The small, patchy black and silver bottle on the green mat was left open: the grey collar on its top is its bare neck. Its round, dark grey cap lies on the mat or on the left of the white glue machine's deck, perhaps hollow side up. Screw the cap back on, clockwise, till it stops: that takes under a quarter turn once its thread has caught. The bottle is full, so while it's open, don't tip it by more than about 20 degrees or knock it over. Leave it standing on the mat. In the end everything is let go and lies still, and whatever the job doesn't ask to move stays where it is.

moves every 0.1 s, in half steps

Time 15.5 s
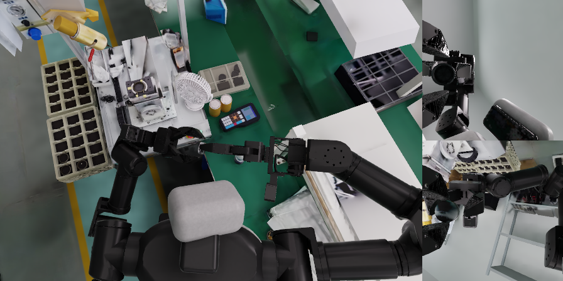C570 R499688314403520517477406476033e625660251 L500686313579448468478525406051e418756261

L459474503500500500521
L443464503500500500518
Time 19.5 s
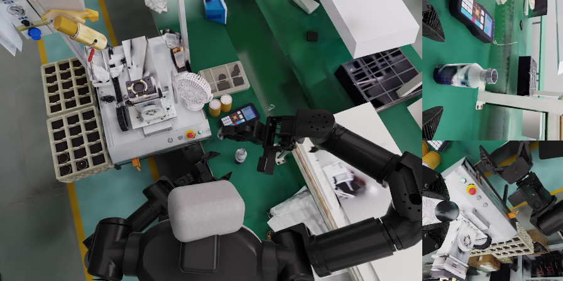C570 R519732340434572522429431513033e613651270 L527799333581534548551500414092e414757243

R590668550465516437490e433502601
R584656531466510439490e429516601
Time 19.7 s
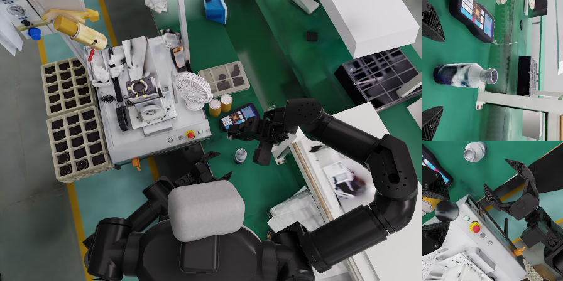C570 R528749344454587515416451524033e607652280 L527799333581534548551500414092e414757243

R571638515466506443490e426528595
R558616503469504449490e427538585
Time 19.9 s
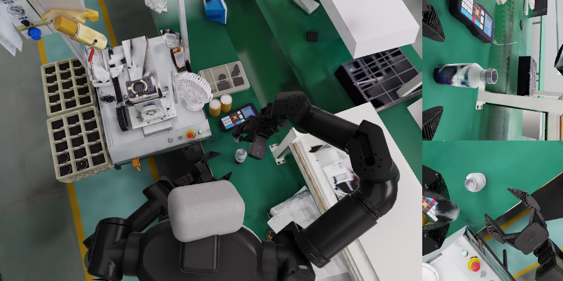C570 R536762345473596505409473530033e599654289 L527799333581534548551500414092e414757243

R542596494473502458490e434540573
R527574491478500466490e444540557
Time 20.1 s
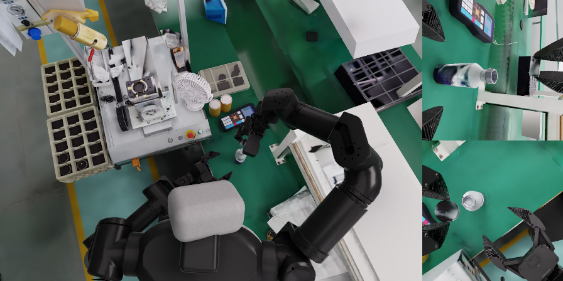C570 R541771344488599496406489533033e593658295 L527799333581534548551500414092e414757243

R515552490483500475490e456534541
R503530494491500487490e472522524
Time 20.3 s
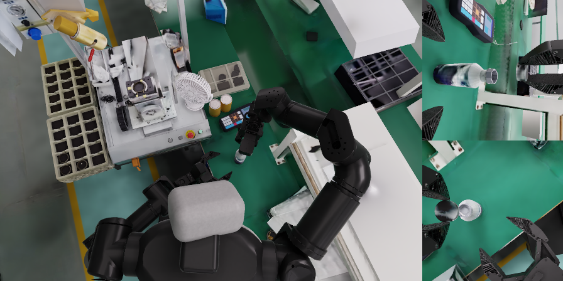C570 R542775343495599491406498533033e590661299 L527799333581534548551500414092e414757243

R499512498e488510511
hold
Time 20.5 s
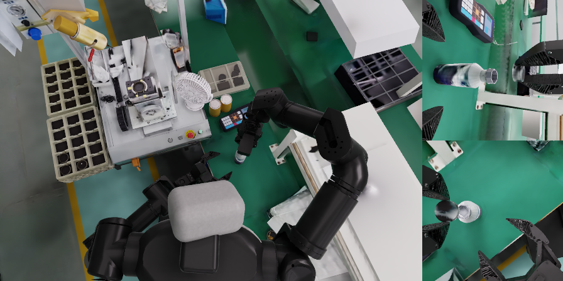C570 R542776343497599490406500533033e589662300 L527799333581534548551500414092e414757243

hold
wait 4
R498504496 L510504506
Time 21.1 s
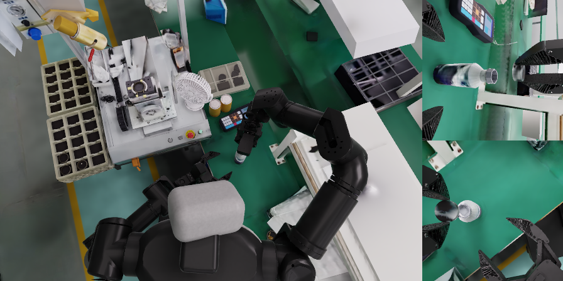C570 R542776343496599491406500533033e589662300 L527799333581534548551500414092e415757243

R497510495 L521508509
R497508495 L518504509
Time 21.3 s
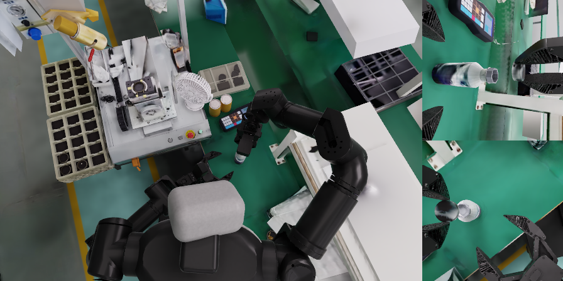C570 R542777343496599491406500533033e589662300 L529800334581534548551500414092e416758244

R499510494 L519504510
R499512494 L521506514
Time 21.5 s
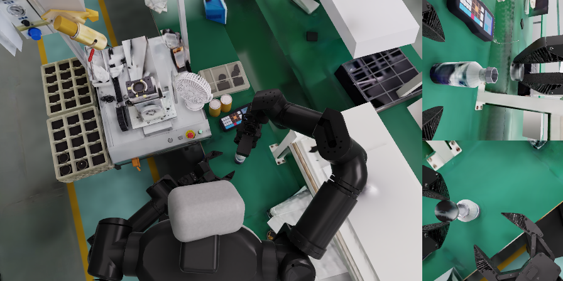C570 R542777343496599491406500533033e588662300 L530801334581534548551500414092e417758244

R498514492 L526506516
R498514492 L525506514
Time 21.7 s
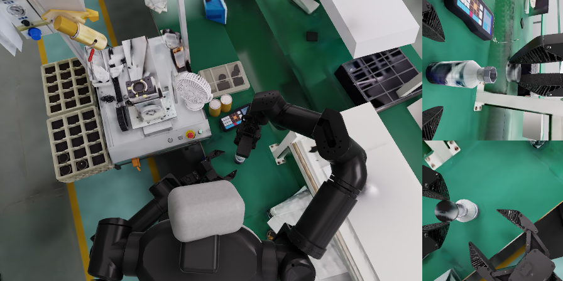C570 R541779342496599491406500533033e588662300 L533802336581534548551500414092e420759246

R498512492 L523506513
R499512494 L520504512500500500491
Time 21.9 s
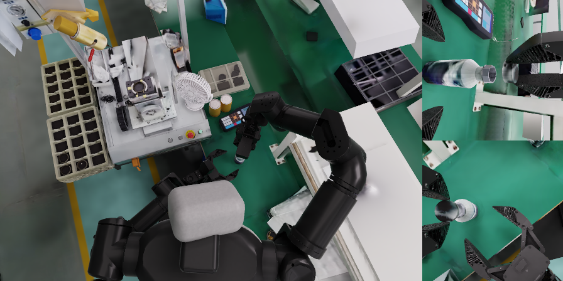C570 R541780341496599490406500533033e588663300 L535802337581534548551500414091e422759247

R499510494 L517504511500500500491
R500510496 L517504511500500500493
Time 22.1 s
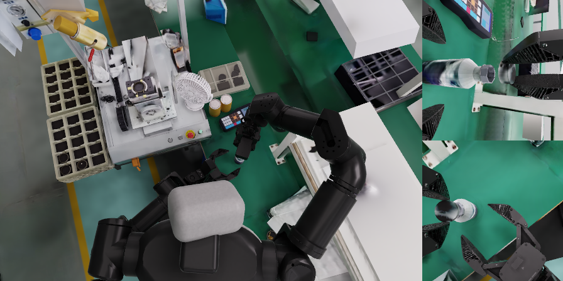C570 R541780341496599490406500533033e588663300 L537803337581534548551500414086e424760248

R500510496 L515506510
R500510496 L515504510e503500523
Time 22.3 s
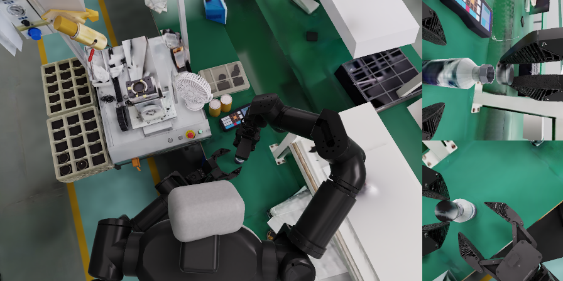C570 R541781341496599490406500533033e588663300 L538803338581534548551500414084e425760249

R500510496 L512504510e500498522
R501508497 L511502508501502502493
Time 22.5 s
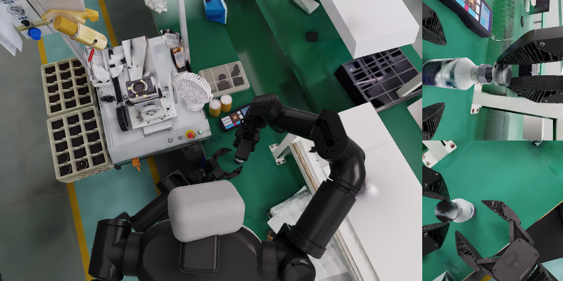C570 R541782340496599490406500533033e588664301 L539804339581534548551500414083e425760251

R501506497 L508502507500500500493
L510502506500500500494
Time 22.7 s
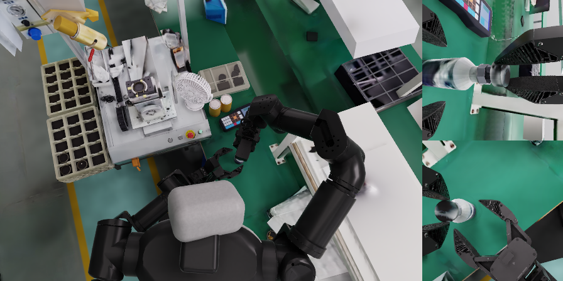C570 R541782340496599490406500533033e588664301 L540804339581534548551500414079e425760252

L507504505
R500504500 L508502507
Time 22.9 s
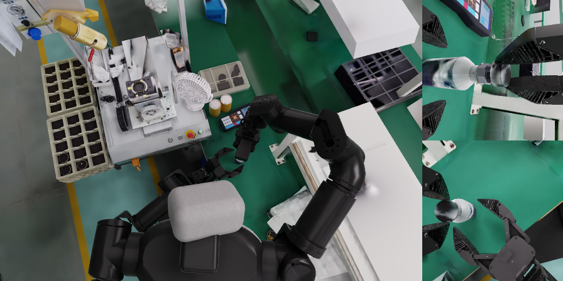C570 R541782340496599490406500533033e588664301 L541805340581535548551500414077e426760253

R500504500 L508502507e499498519
R500504500 L510500506e498496522
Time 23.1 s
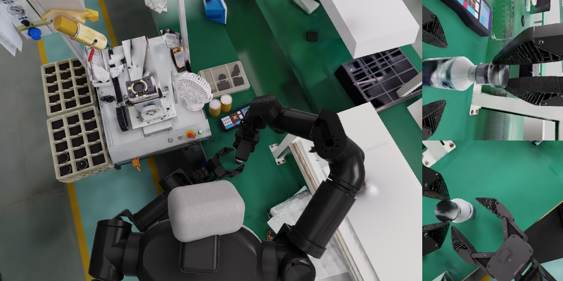C570 R541783340496599490406500533033e588664301 L542805340581534548551500414077e426760254

L508502507
R500502500 L507502505
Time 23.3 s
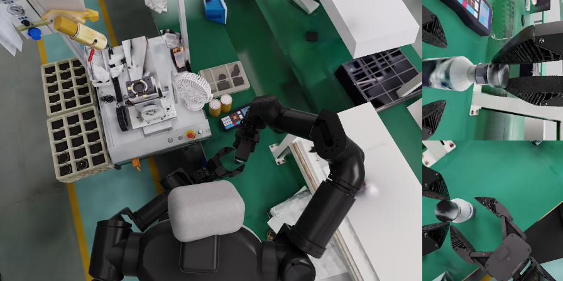C570 R541783340496599490406500533033e588664301 L542805341581535548551500414077e426760255

R501504502 L507502505
L508502507
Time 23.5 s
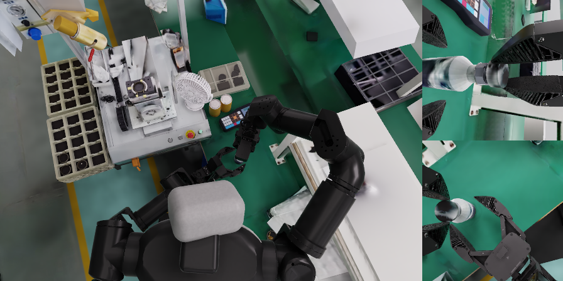C570 R541783340496599490406500533033e588664301 L543805341581535548551500414077e427760256

L508502507
R500502500 L507500505
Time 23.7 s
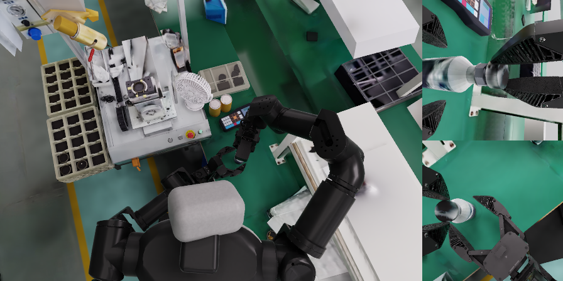C570 R541783340496599490406500533033e588664301 L543806342581535548551500414077e427760256

L506498503500500500460e495496516
L504498503500500500460e494496514
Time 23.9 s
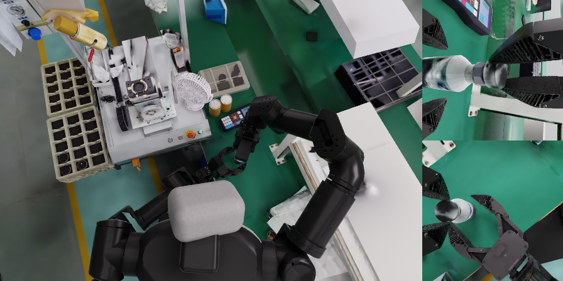C570 R541784340496599490406500533033e588665301 L544806342580534548551500414063e427759257

L501500502500502500461
L500500500500500500479
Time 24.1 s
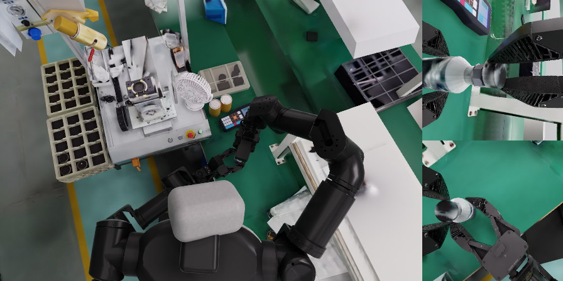C570 R541784340496599490406500533033e588665301 L544805342581534548551500414048e427759258

L498502501500500500485
L498502501500500500485
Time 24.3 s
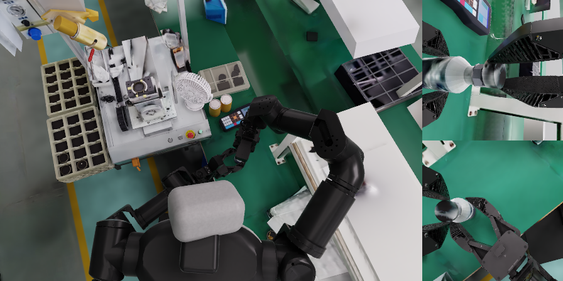C570 R541784340496599490406500533033e588665301 L544805342581534548551500414048e427759258

L500502500500500500485
L500502500
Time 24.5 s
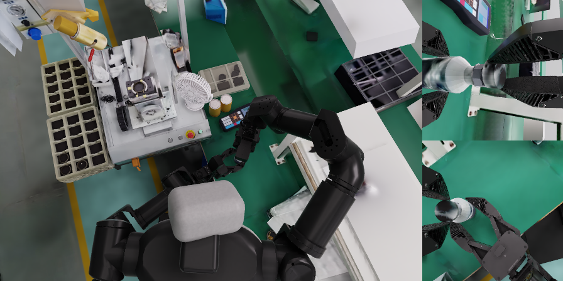C570 R541784340496599491406500533033e588665301 L544805342581534548551500414048e427759258

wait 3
R501502497
R502504495
R502508495
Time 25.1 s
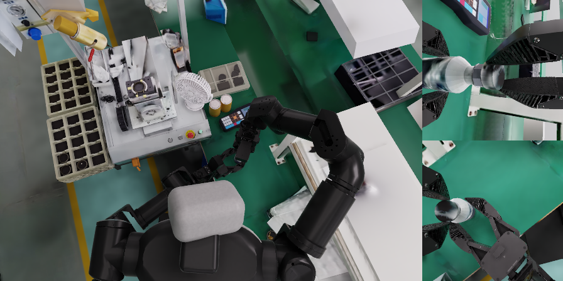C570 R541784340496599491406500533033e588665301 L544805342581534548551500414048e427759258

R501512497
R500514500
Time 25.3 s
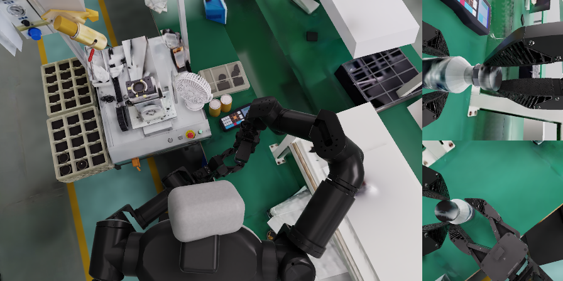C570 R541785340497600491406500533033e588665301 L544805342581534548551500414048e427759258

R497514499
R497514499
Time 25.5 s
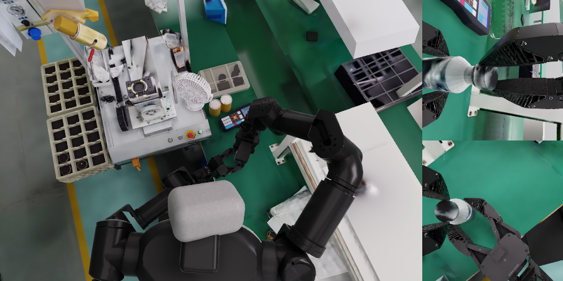C570 R541787340497599491406500533033e588666302 L544805342581534548551500414048e427759258

R497514499
R497508499
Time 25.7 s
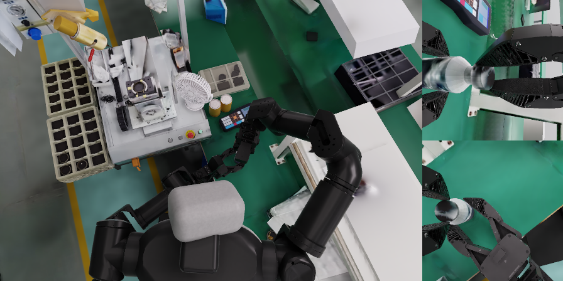C570 R541788340497599491406500533033e588667302 L544805342581534548551500414048e427759258

R500500500
hold
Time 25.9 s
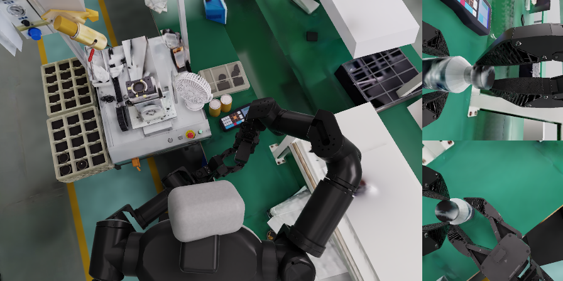C570 R541788340496600491406500533033e588667302 L544806342581534548551500414048e427759258

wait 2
R500500500500516500490
R500502500500532500490
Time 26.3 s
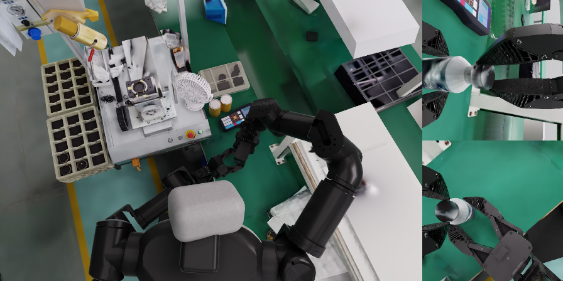C570 R541788340496599491408500540033e588666301 L544806342581534548551500414048e427759258

R499502498500538500490
R499502498500538500490
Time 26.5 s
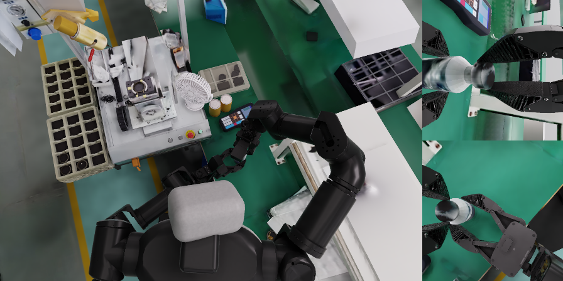C570 R541788340495599492415500552033e590666300 L544806342581534548551500414048e427759258

R499500498500538500490
R500496500500538500490
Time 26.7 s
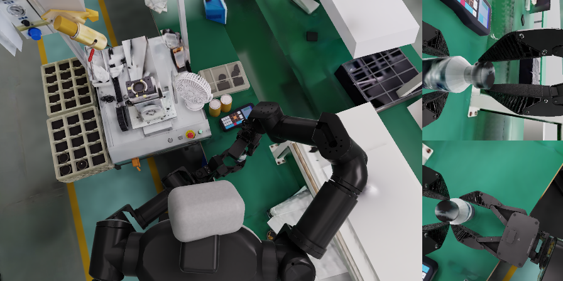C570 R541788340494599492421500561033e591666300 L544806342581534548551500414048e427759258

R498494501500538500490
R498496501500536500490
